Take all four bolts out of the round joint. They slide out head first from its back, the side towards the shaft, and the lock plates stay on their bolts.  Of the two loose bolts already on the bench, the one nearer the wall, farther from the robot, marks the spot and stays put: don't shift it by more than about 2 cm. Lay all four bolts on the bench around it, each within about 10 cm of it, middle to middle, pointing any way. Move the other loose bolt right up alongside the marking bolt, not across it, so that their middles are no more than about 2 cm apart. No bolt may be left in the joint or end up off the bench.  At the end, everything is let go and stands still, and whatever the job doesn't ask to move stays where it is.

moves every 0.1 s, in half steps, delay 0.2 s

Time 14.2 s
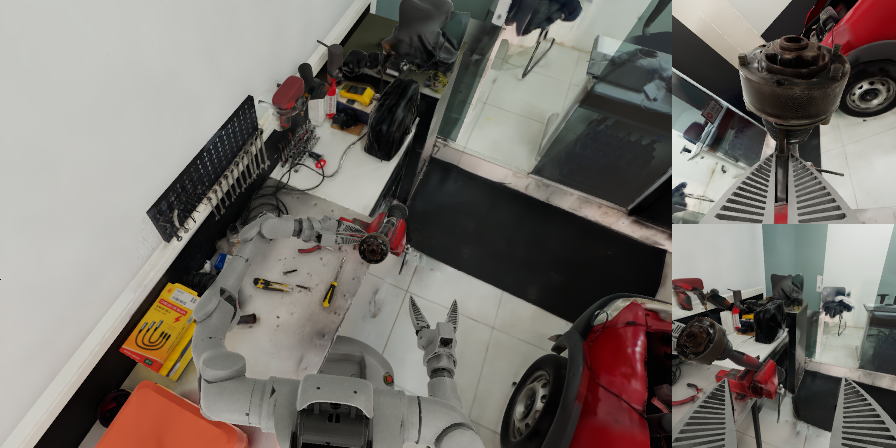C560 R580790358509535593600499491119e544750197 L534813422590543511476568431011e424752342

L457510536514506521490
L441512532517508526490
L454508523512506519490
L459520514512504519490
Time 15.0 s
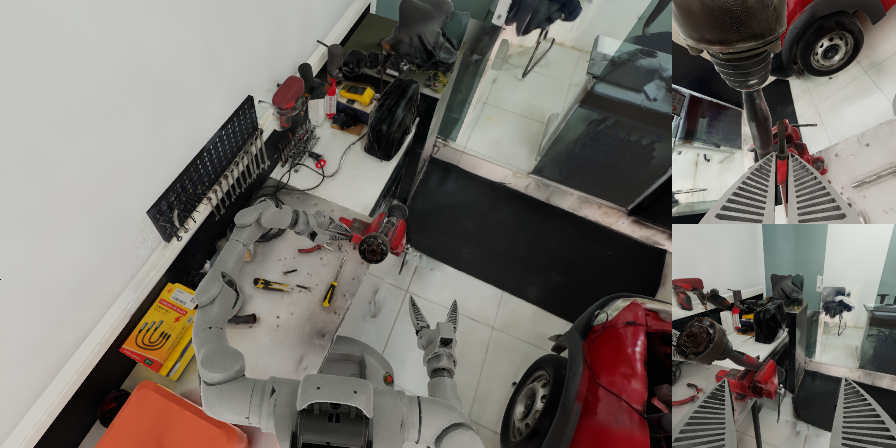C560 R580790358509535593600499491119e544750197 L520823428575565513451568446011e424745346

L464538506510504519490
L464534506510504519490
L456548506515508527490
L466536505512506519490
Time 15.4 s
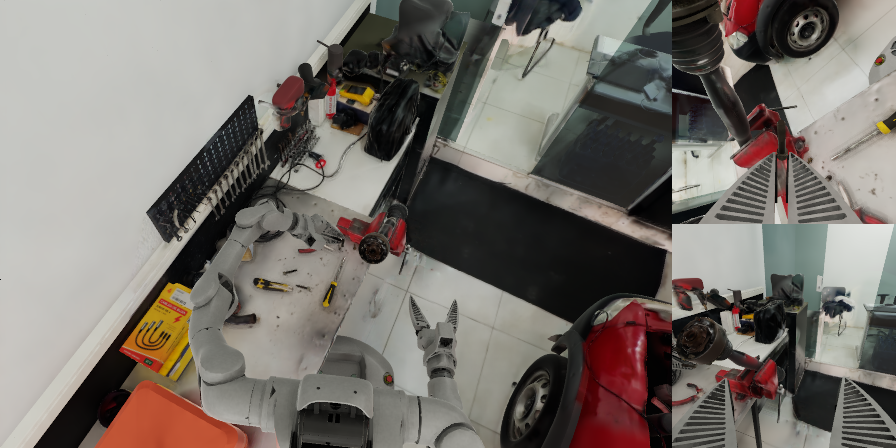C560 R580790358509535593600499491119e544750197 L512832428564575515437563454011e422744345

L466534505512504519490
L454548505515506525490
L466538501510504519490
L464538504510504519490
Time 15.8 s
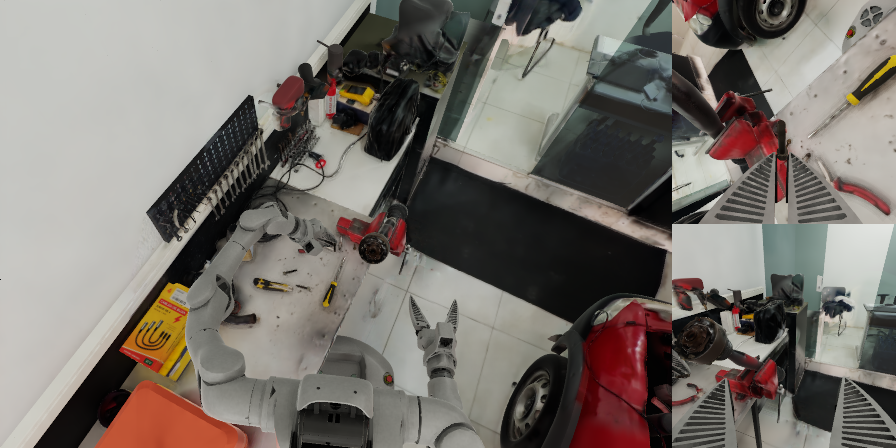C560 R580790358509535593600499491119e544750197 L503842429550584521424554464011e420745344

L456550504515506527490
L466538503512504521490
L468538501512504519490
L454550503515506525490
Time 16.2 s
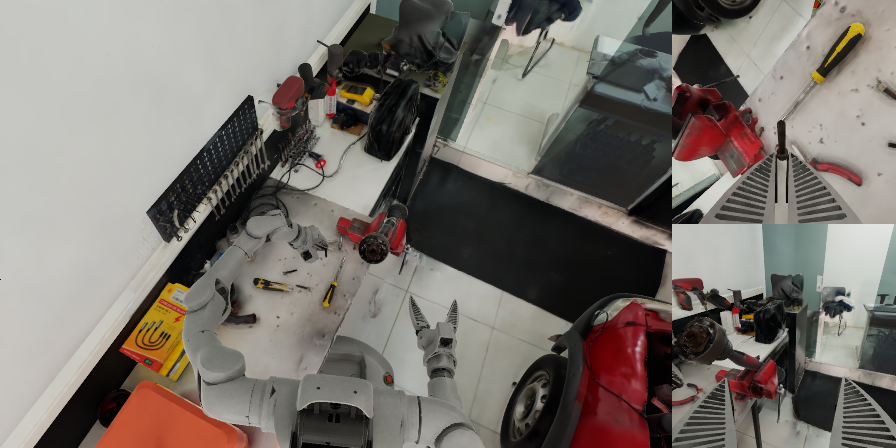C560 R580790358509535593600499491119e544750197 L497849429539588526416546471011e419746343

L466540501510506519490
L468538503510506519490
L458546506515506525490e505522487
L470536501512504519490e503522488
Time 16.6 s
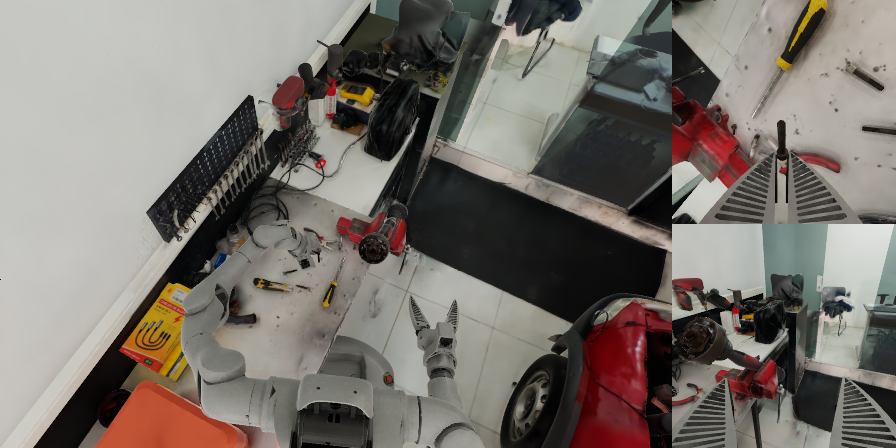C560 R580790358509535593600499491119e544750197 L487860430523591534407531480011e419749341

L473544495510504519490
L462550502513506525490
L472540499510506519490
L486536499510504515490
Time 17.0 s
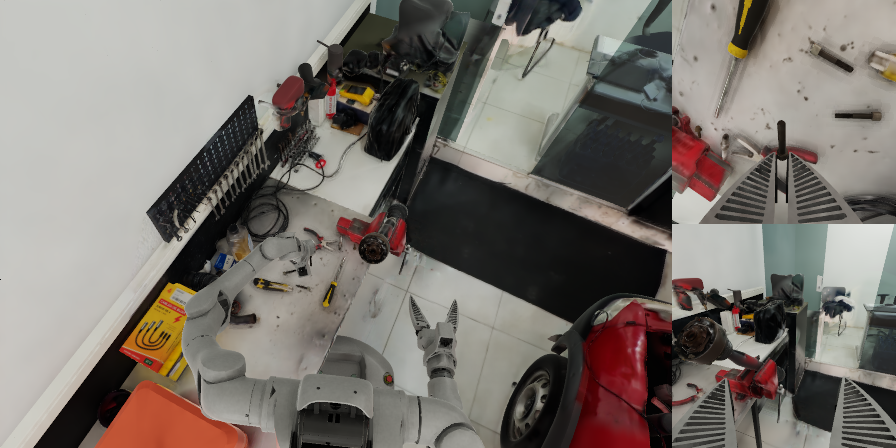C560 R580790358509535593600499491119e544750197 L481868430511591540403518486011e420753340

L490538503510504515490
L494538499507504513490
L494528501505502508490
L498524500505500506490
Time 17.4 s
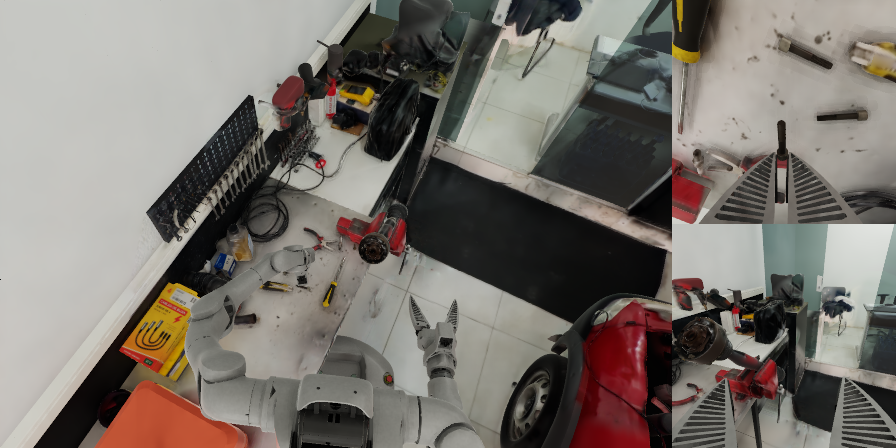C560 R580790358509535593600499491119e544750197 L478875430502589546401507491011e424756339

L498522502505500508490
L500520500503500506490
L498514502502500504490
L496512502
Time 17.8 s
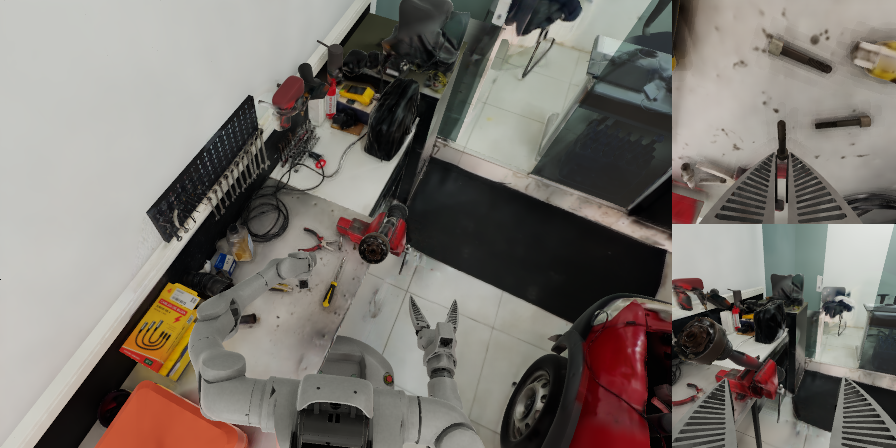C560 R580790358509535593600499491119e544750197 L478879430499588548400503492011e426758339

L498514500502500504490
L498514500
L500514500502500504490
L496508502
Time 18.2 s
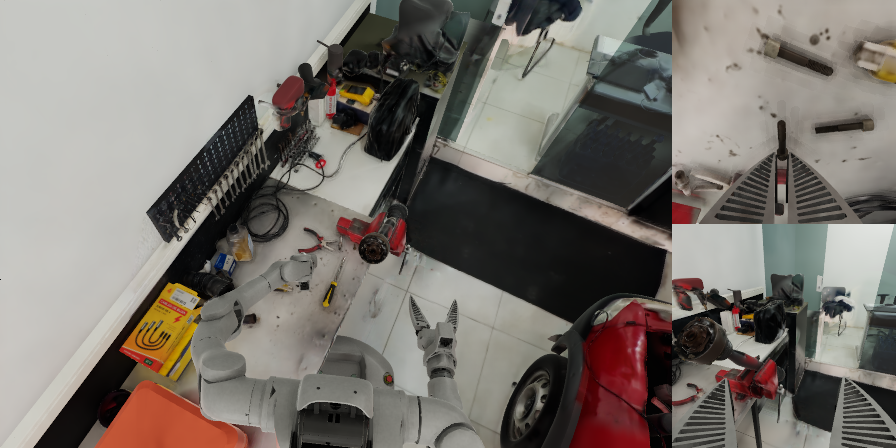C560 R580790358509535593600499491119e544750197 L478881430497587549400501493011e429759339

L498504500
hold
hold
hold
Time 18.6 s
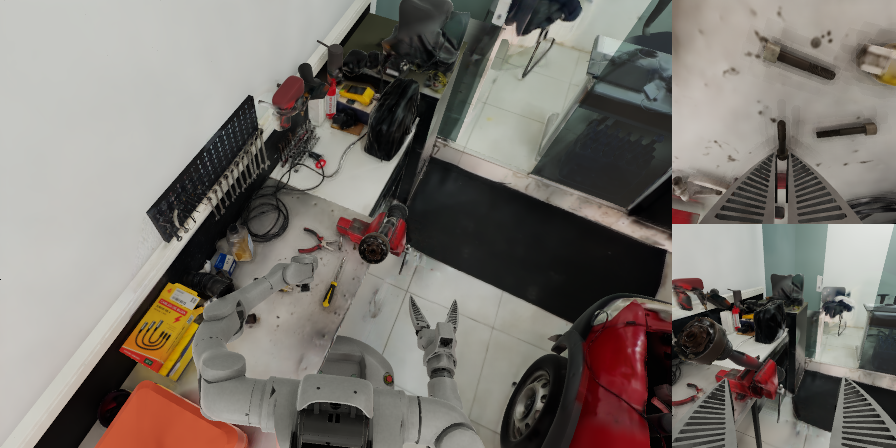C560 R580790358509535593600499491119e544750197 L478882430496586550400500493011e430760339

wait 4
L500500500500500500518
L500500500500500500518
L500500500500500500515
hold
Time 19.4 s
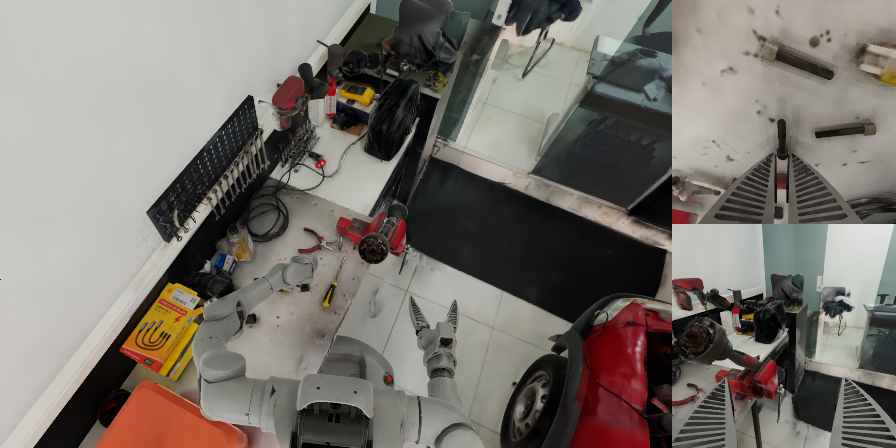C560 R580790358509535593600499491119e544750197 L478883431496586550400500492024e430760339

hold
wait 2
L501472490
L502442480
L505446465491484495500
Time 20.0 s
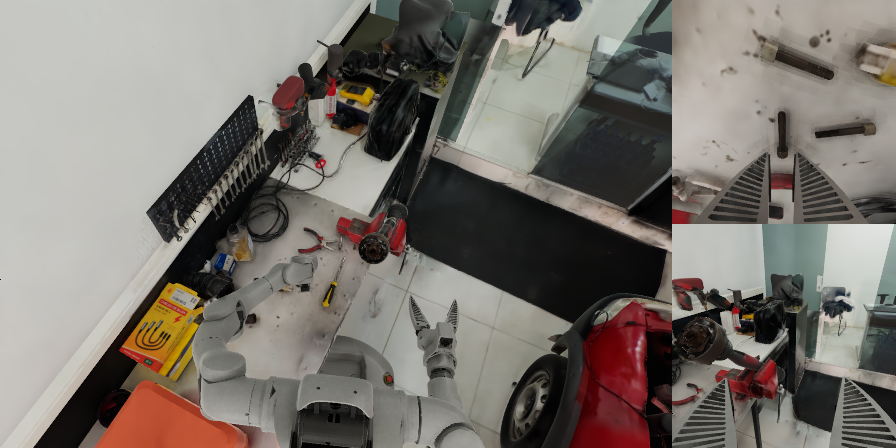C560 R580790358509535593600499491119e544750197 L478880430496586551400499492026e428760339

L506462455487472491500
L512476459487468489500
L514488460487466487500
L516494462487464487500
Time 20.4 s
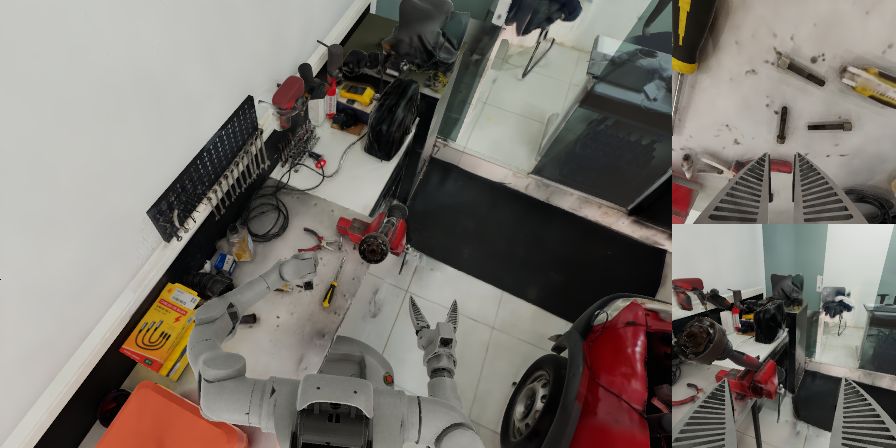C560 R580790358509535593600499491119e544750197 L477871423492590544403503475026e424760337

L516496462485464487500
L516498462485466487500
L513500465487464489500
L512504463485464489500
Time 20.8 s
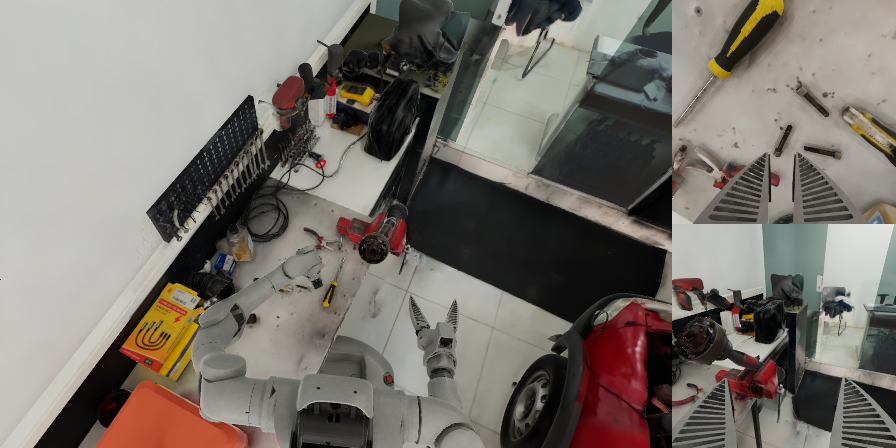C560 R580790358509535593600499491119e544750197 L479870416489594531415508448026e427762336

L514504460485464487500e507472527
L508498475489464489500
L499488492491462491500
L506496479487464489500e506472523
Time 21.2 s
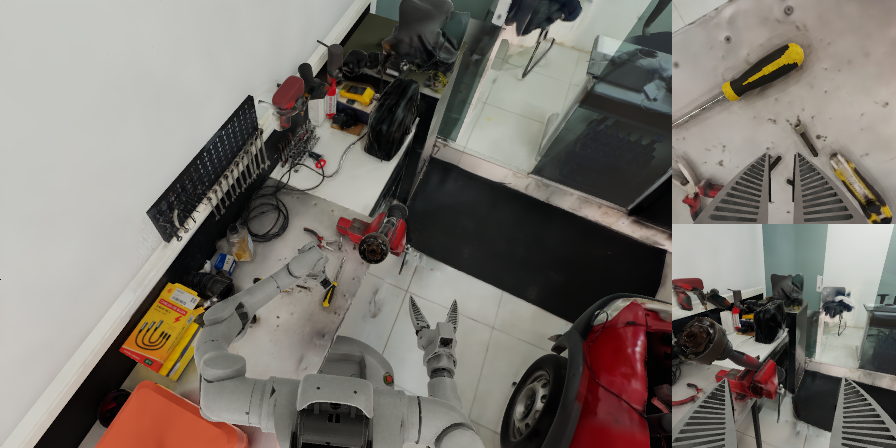C560 R580790358509535593600499491119e544750197 L482872407491598518432507427026e429760339

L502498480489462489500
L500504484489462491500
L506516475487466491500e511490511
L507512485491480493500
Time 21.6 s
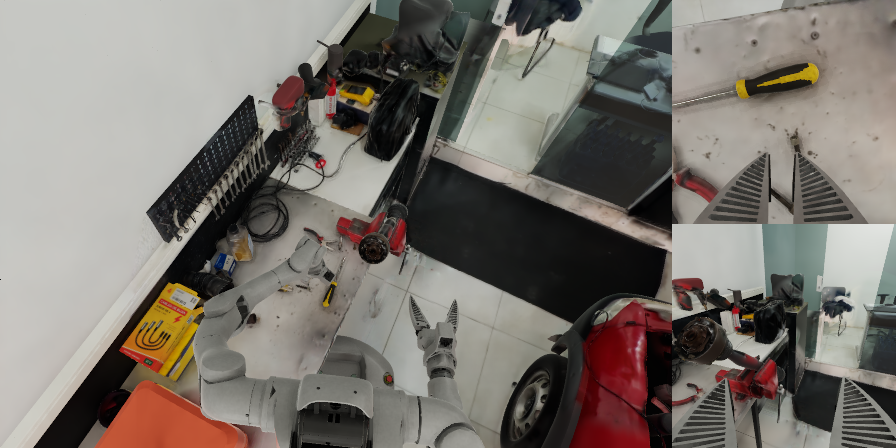C560 R580790358509535593600499491119e544750197 L483873403494599508452505412026e430757341

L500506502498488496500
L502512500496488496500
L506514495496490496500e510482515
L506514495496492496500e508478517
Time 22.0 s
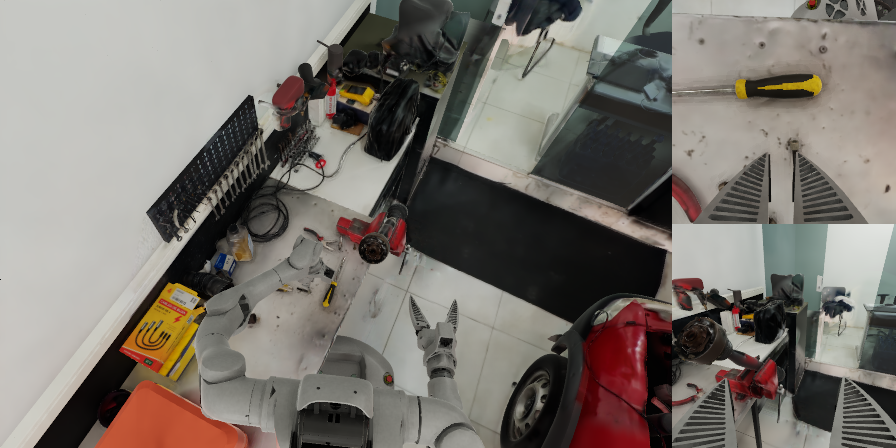C560 R580790358509535593600499491119e544750197 L483877400497600502463501407026e432756343

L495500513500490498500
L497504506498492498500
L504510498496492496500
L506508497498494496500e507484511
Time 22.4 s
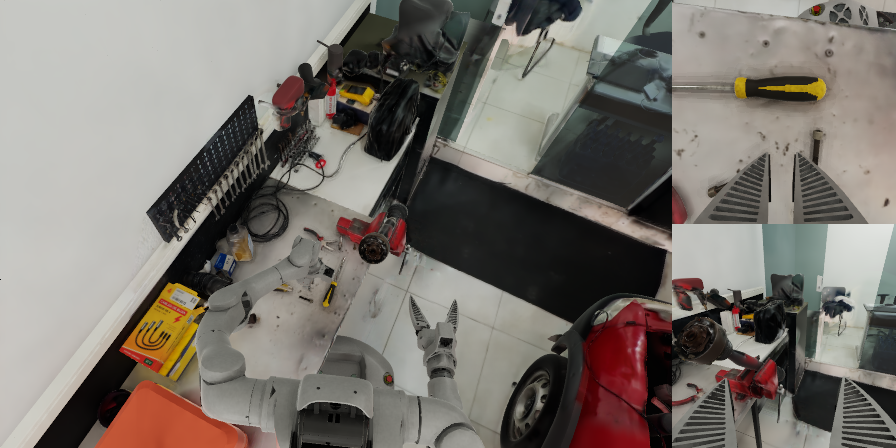C560 R580790358509535593600499491119e544750197 L483879401498600501469500405026e434754345

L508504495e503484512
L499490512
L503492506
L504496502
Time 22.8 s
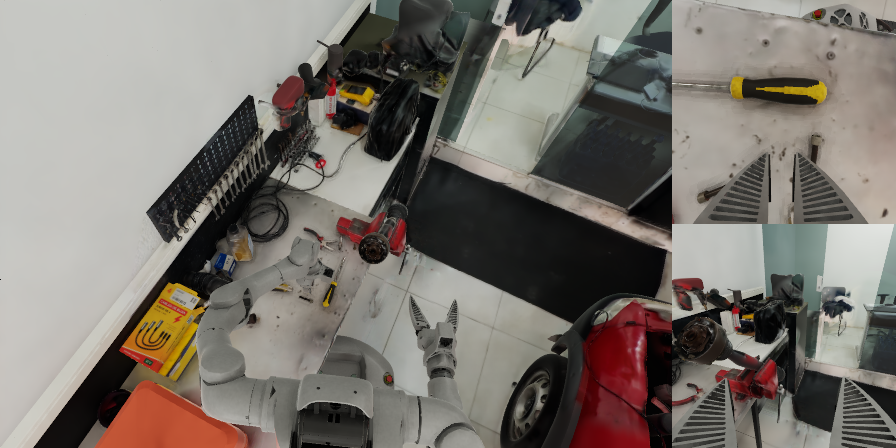C560 R580790358509535593600499491119e544750197 L483880400499600500471500404026e435753346

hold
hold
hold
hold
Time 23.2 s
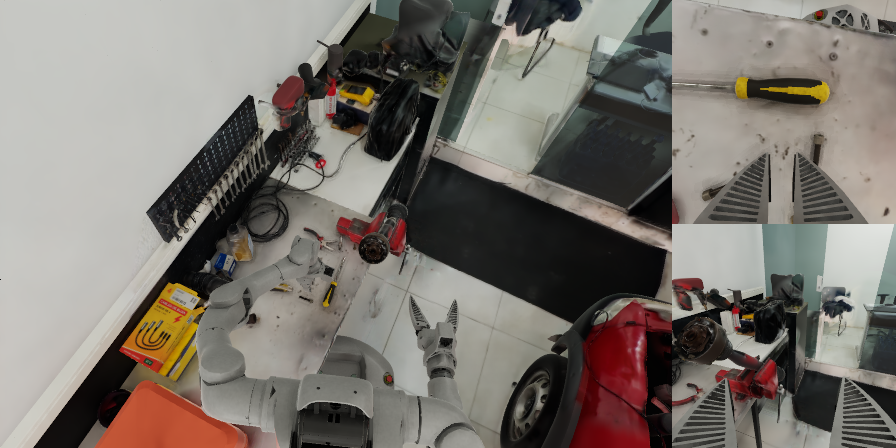C560 R580790358509535593600499491119e544750197 L483879400500600500471500404026e435752346

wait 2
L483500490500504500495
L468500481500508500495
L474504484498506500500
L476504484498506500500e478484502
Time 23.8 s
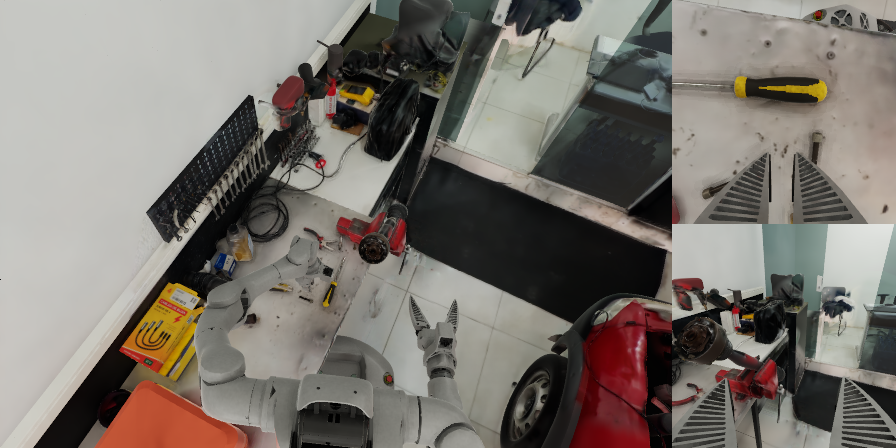C560 R580790358509535593600499491119e544750197 L481879399500600500469500405022e431751345

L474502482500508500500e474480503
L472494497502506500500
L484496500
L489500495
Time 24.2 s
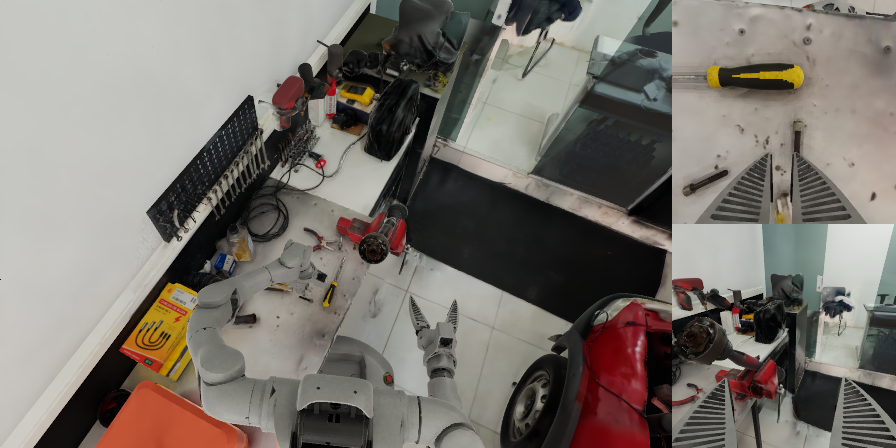C560 R580790358509535593600499491119e544750197 L476880396500600499465499406022e427750345

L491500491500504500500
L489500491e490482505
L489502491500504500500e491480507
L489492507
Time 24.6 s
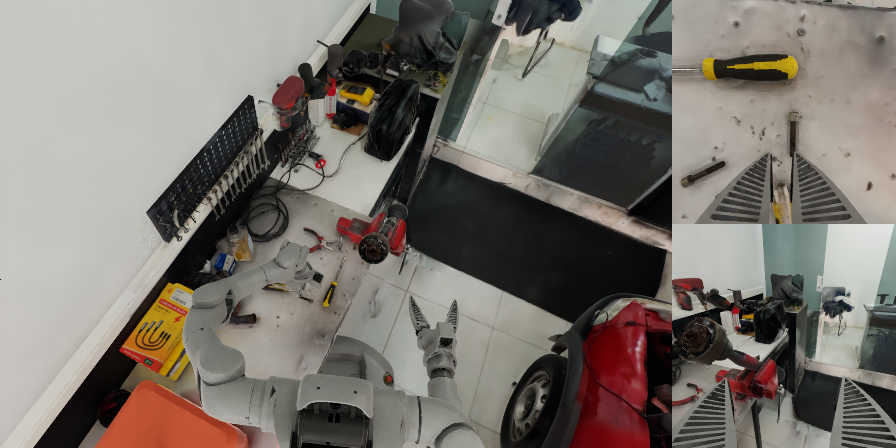C560 R580790358509535593600499491119e544750197 L474881393500600498463498407022e424748345

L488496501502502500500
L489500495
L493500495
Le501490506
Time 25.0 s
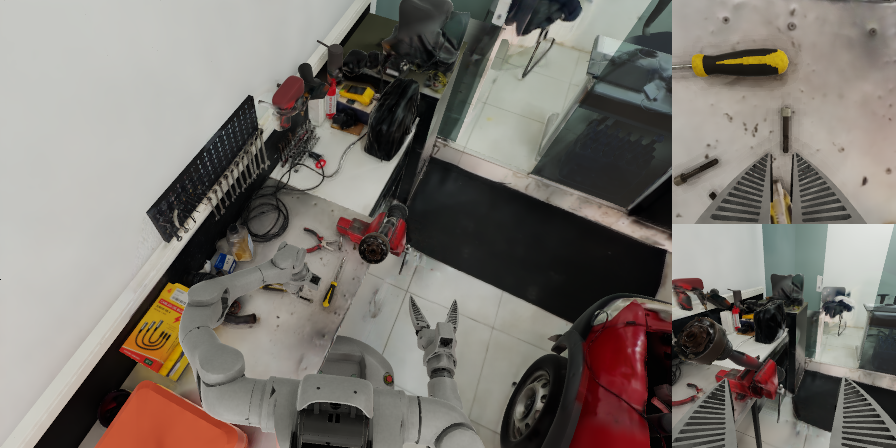C560 R580790358509535593600499491119e544750197 L472879394500600500462500407022e423746345

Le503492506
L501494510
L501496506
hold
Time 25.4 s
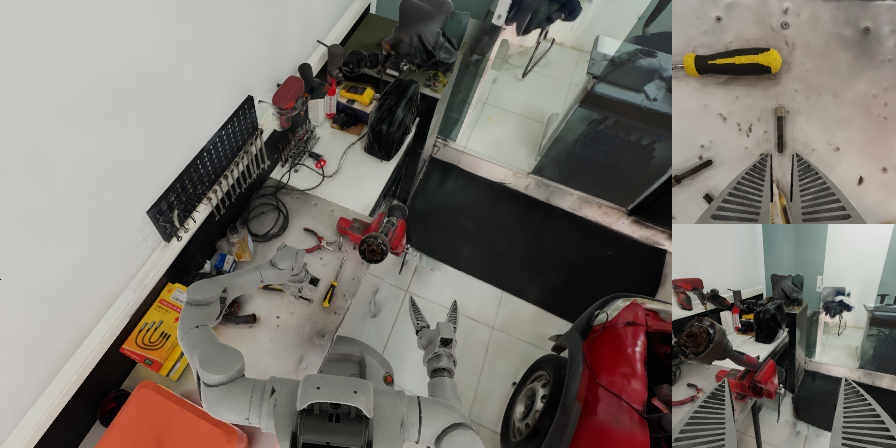C560 R580790358509535593600499491119e544750197 L472880393500600499461499408022e422745345

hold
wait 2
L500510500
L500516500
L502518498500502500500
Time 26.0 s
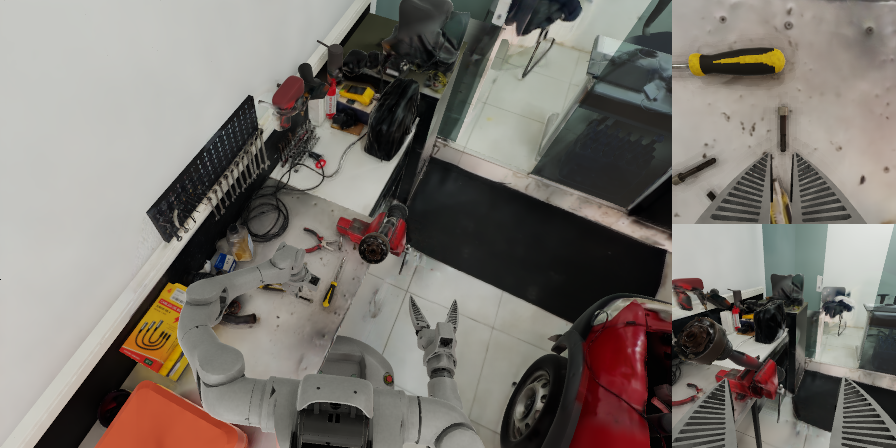C560 R580790358509535593600499491119e544750197 L472880394500600500462500407022e423746345

L502516496
L502516498
L502516498e513498507
L502514498e513496507
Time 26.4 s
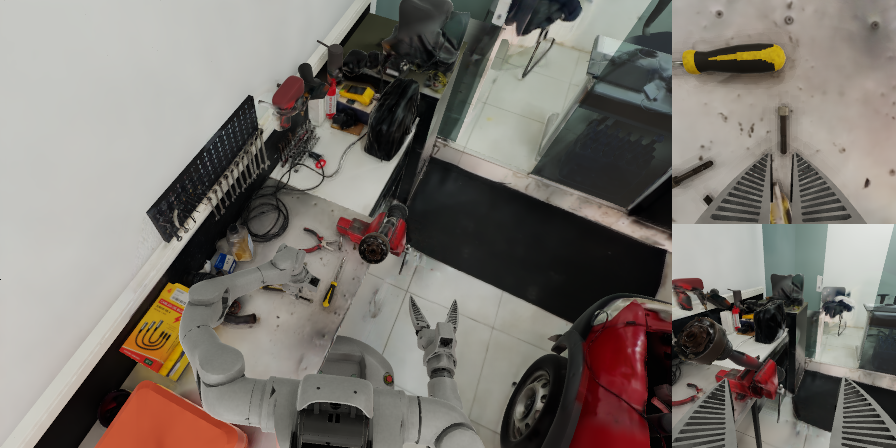C560 R580790358509535593600499491119e544750197 L471883393500600500461500408022e424746346

L505506506
L504504504
L506504497
L506502497
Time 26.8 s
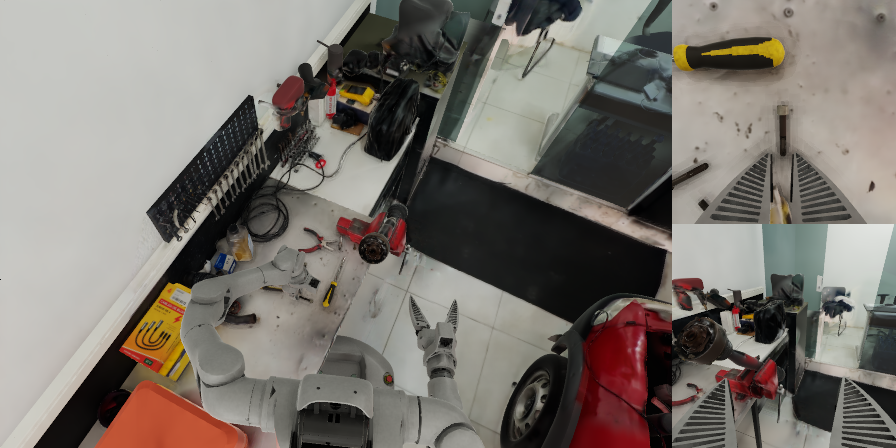C560 R580790358509535593600499491119e544750197 L471885394499600500461500408022e425746346

L504502496
L504502496
L504502496
hold
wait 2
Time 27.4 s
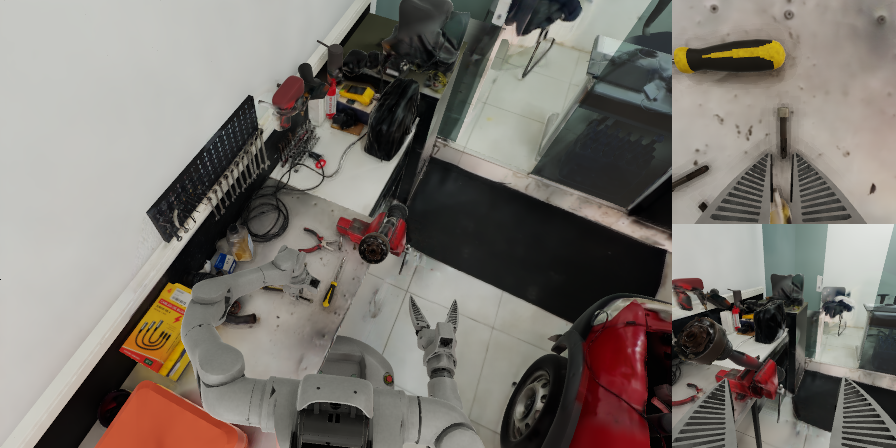C560 R580790358509535593600499491119e544750197 L472885393500600500461500408022e425746346

hold
L500500500500500500478
L500500500500500500478
L500500500500500500494
L500500500500500500494
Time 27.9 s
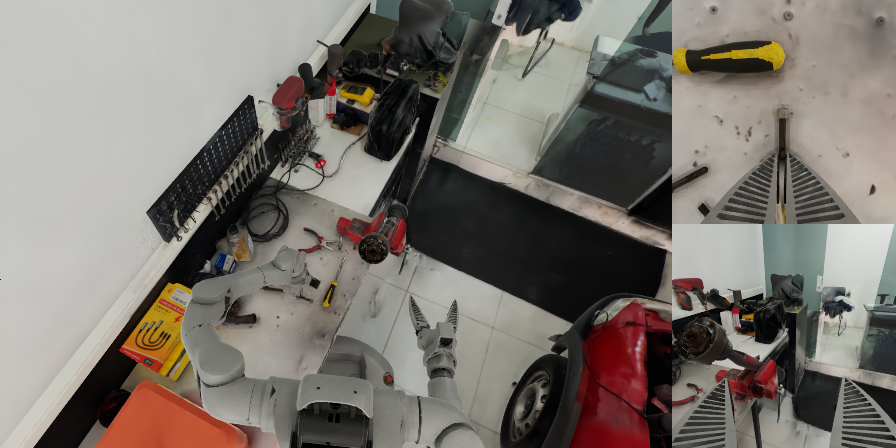C560 R580790358509535593600499491119e544750197 L472885393500600500461500408006e424746346

L500500500500500500494
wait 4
L498472500
L498444500500496500494
L484438524504484500494
L472446545506474499494
L457470553506468501494
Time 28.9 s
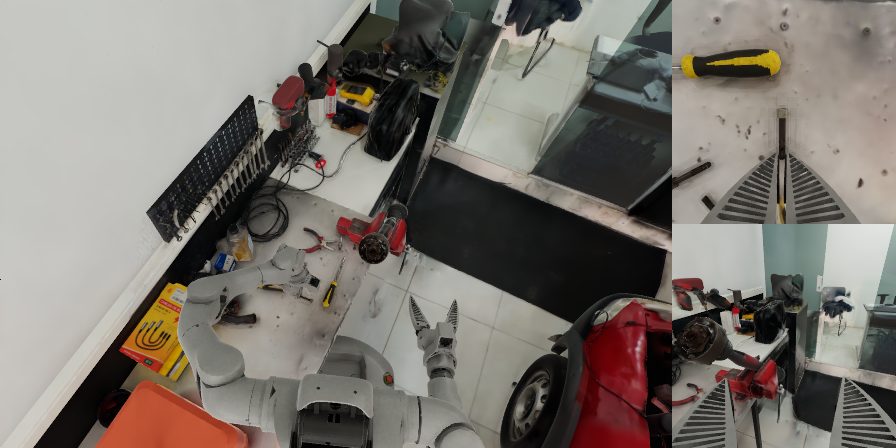C560 R580790358509535593600499491119e544750197 L472877394501600500465500406006e422744346

L454488559506466501494
L450498559506464501494
L453500555506464499494
L455500555504464500494
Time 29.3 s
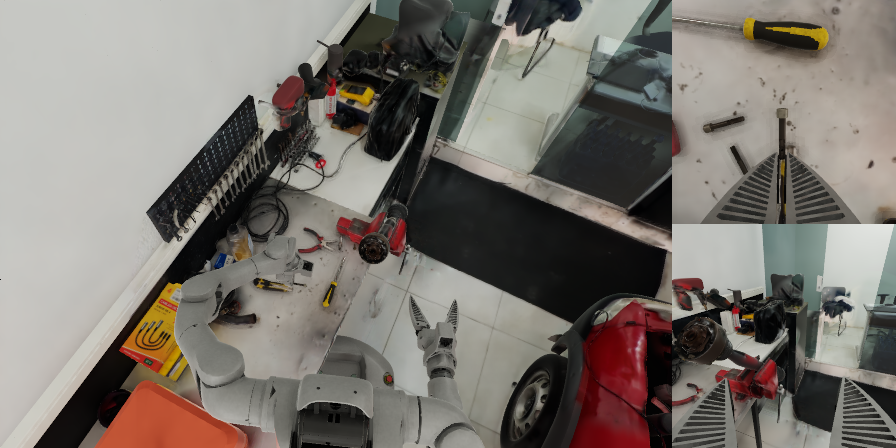C560 R580790358509535593600499491119e544750197 L463873405500600505487504401006e421741346

L455500551504466502494e521498510
L473500533504478502494
L479502532504482502494
L479508532504480500494
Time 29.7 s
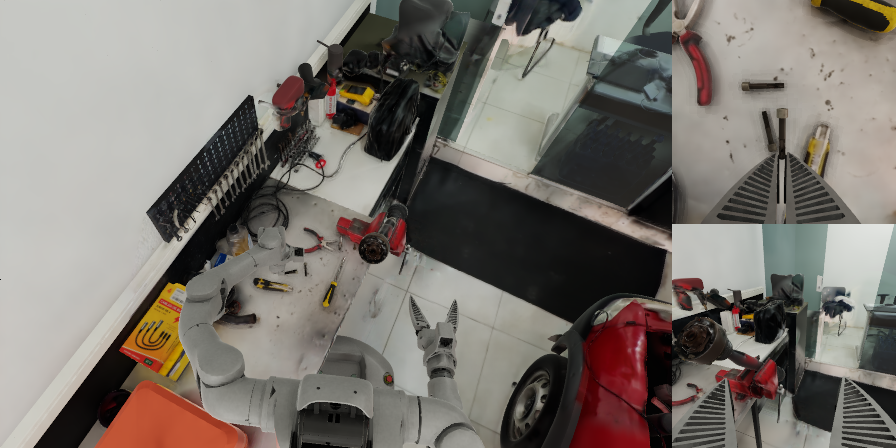C560 R580790358509535593600499491119e544750197 L454874415498600508510508401006e424742347

L479510528502480500494
L485510516500486500494
L497512508502492500494
L502516504
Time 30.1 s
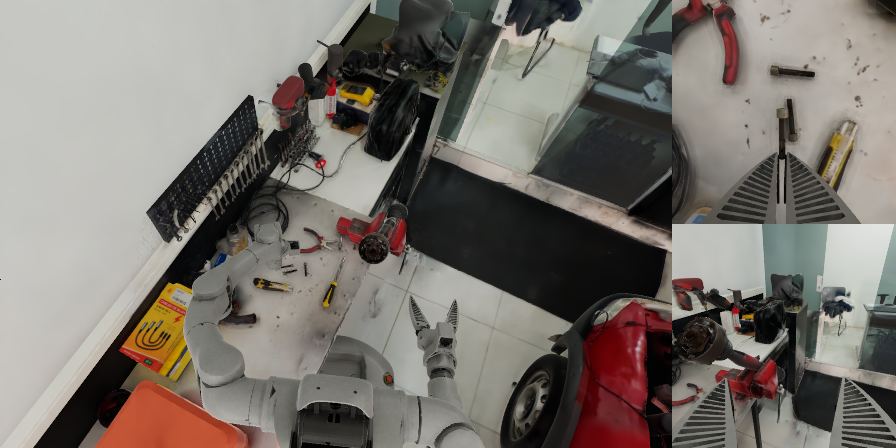C560 R580790358509535593600499491119e544750197 L451876419497600509521509403006e427743348

L500516500500496500494
L502512502
L504512502
L504512500500498500494
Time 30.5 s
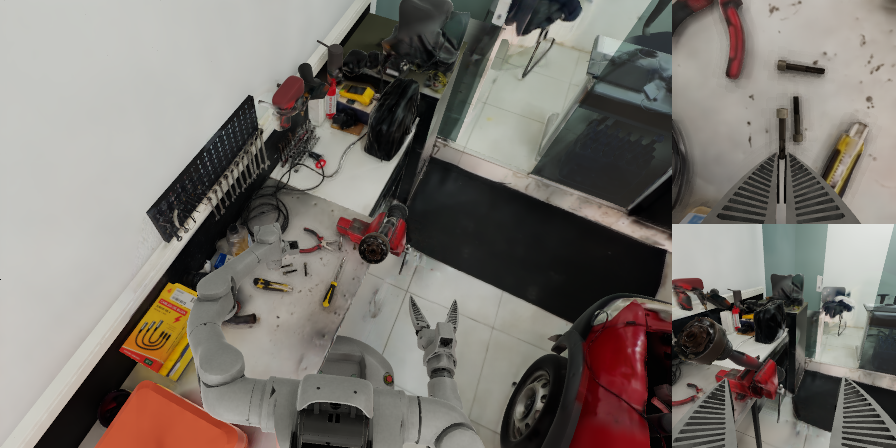C560 R580790358509535593600499491119e544750197 L450879420497600510524510403006e430744349

L504512500
L504510502500498500494
L504504502
L504500502
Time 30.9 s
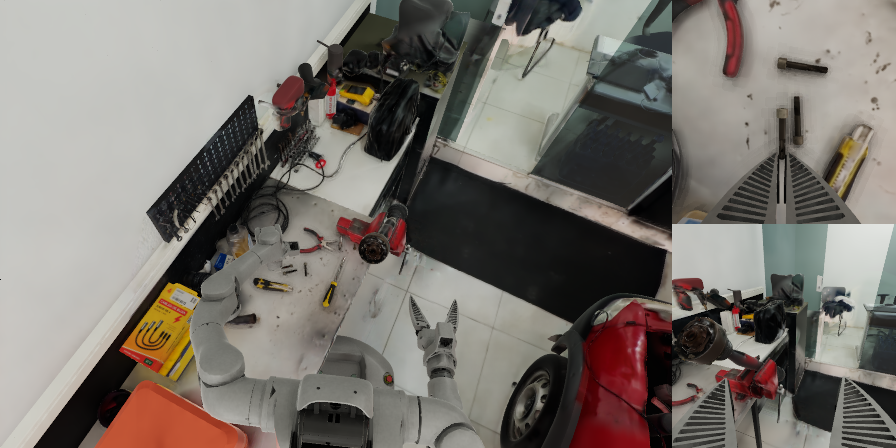C560 R580790358509535593600499491119e544750197 L450881420497599509525510404006e431745349

hold
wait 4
L502504496500496498494
L501508494500492498494
L499512490500492500494
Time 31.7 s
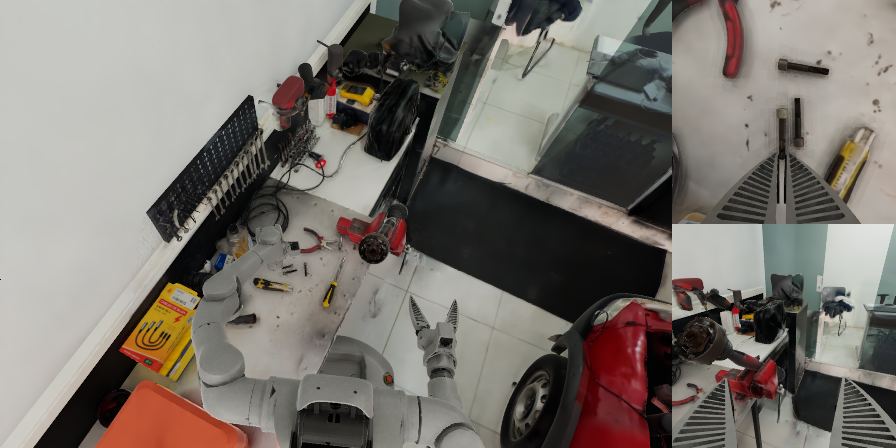C560 R580790358509535593600499491119e544750197 L451881420498600510526510404006e432746349

L499510490500494502494
L499510492
L502510496
L500510498
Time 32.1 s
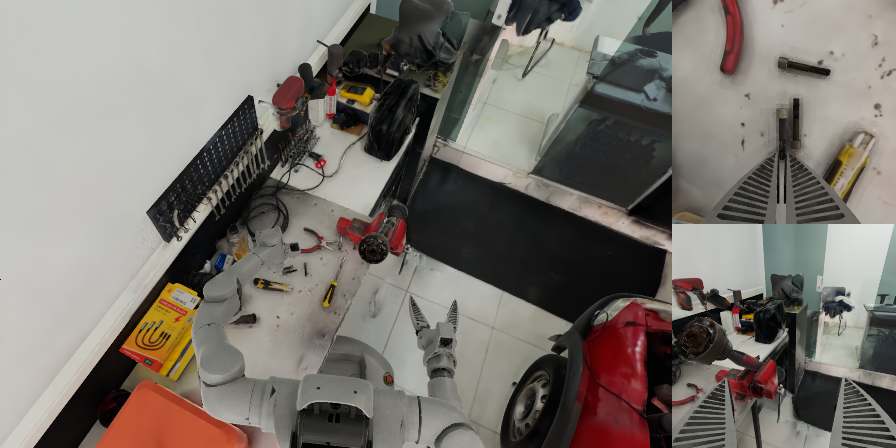C560 R580790358509535593600499491119e544750197 L451883419497599510529510405006e432747348

L502506498
hold
hold
hold
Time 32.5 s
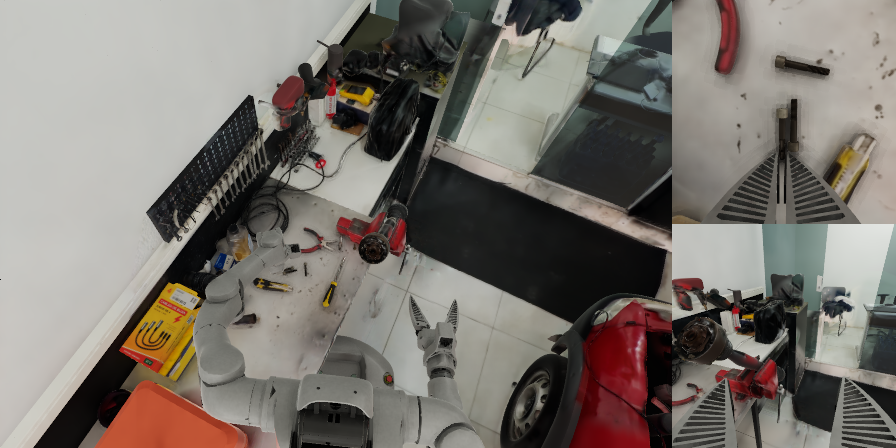C560 R580790358509535593600499491119e544750197 L451885418497599510530510405006e433747348

hold
L500500500500498500519
L500500500500498500519
L498500500500500500515
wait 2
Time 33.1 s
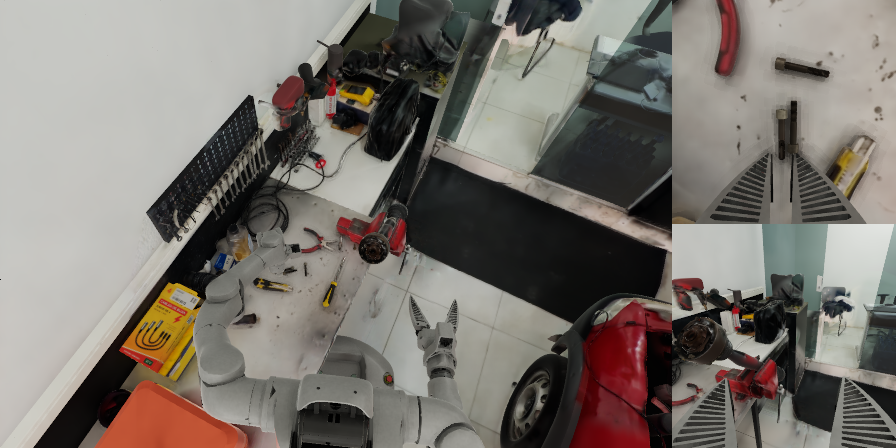C560 R580790358509535593600499491119e544750197 L451884419497599510530510405022e433747348

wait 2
L500470498
L502442496
L514422501502510500500
L529416505504520500500
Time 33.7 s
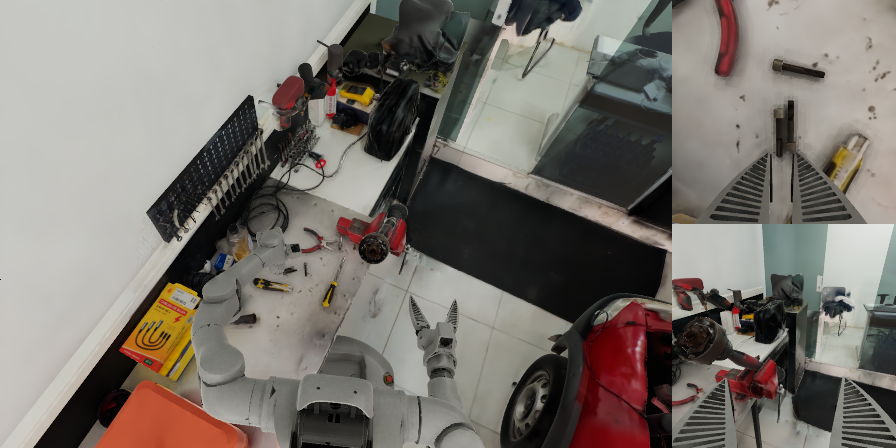C560 R580790358509535593600499491119e544750197 L452880417497600509530510405022e429745348

L541418510506530497500
L551424511508534497500
L558426512508538497500
L561428512508540495500
